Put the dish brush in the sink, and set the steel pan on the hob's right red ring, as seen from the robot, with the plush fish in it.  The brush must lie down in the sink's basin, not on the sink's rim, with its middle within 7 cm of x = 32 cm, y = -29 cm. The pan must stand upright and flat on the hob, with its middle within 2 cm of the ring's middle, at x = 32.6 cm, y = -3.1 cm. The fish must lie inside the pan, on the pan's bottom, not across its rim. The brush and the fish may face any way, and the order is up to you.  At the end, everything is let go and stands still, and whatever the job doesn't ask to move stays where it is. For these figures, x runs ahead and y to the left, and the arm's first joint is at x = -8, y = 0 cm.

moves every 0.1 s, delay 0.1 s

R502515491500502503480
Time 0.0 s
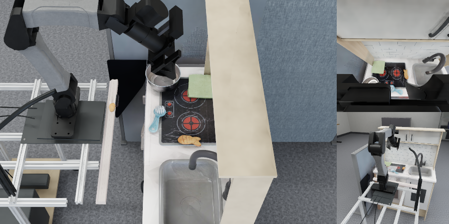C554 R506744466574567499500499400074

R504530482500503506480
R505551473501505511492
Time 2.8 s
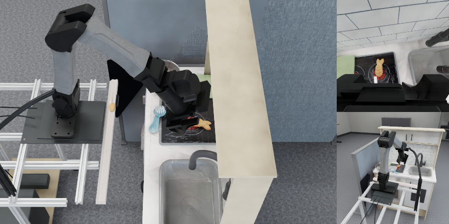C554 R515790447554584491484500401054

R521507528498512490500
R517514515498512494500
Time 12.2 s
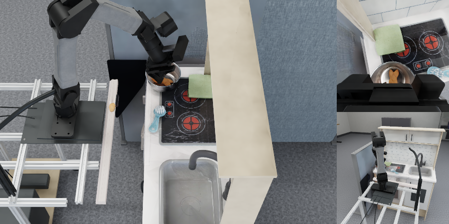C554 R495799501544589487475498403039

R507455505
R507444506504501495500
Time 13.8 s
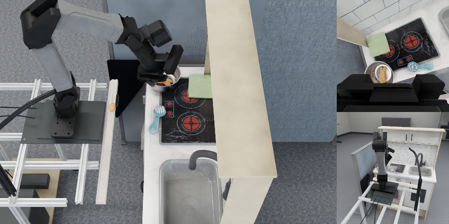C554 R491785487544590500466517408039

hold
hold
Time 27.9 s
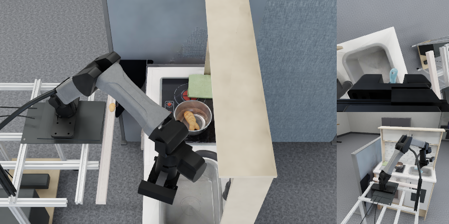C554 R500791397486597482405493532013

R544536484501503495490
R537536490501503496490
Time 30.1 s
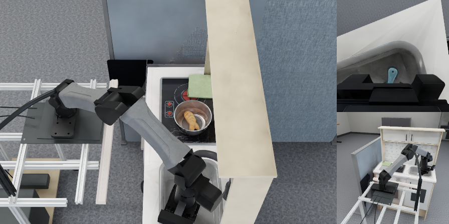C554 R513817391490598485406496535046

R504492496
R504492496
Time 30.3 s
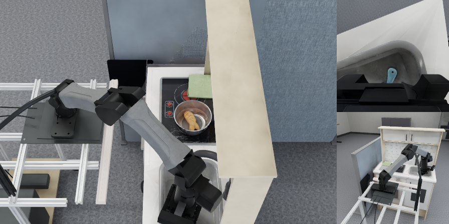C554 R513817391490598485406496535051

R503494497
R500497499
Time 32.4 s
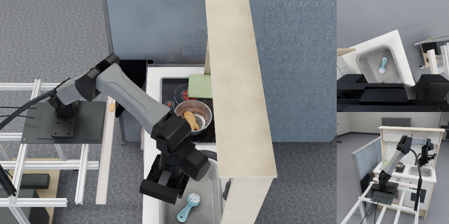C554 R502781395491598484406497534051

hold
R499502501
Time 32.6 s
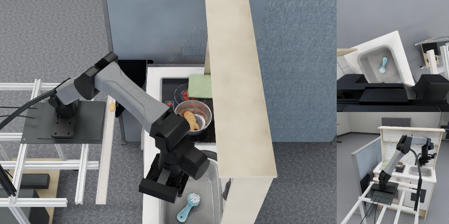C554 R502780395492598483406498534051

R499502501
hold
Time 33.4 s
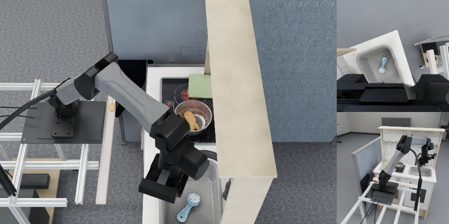C554 R502781396492598484406498534051

hold
hold
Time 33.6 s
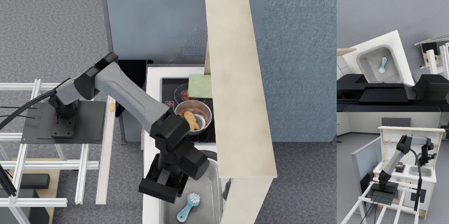C554 R502781396492598484406498534051

hold
hold
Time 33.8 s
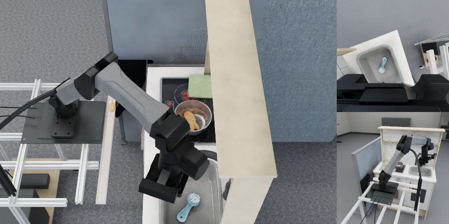C554 R502781396492598484406498534051

hold
hold
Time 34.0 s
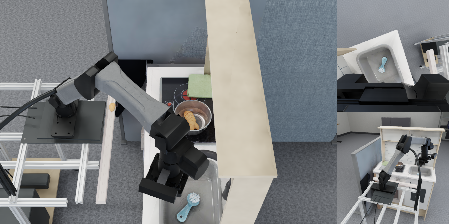C554 R502781396492598484406498534051

done
